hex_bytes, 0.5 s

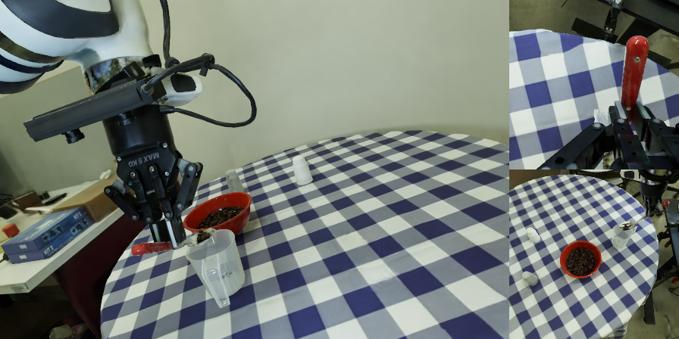R -165 166 344, -5 96 -28, -99 -1 13, 14. Camera 326, -10 31 95, 95 31 0

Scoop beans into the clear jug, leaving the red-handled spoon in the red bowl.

7198057067FAB9D7F9FF2
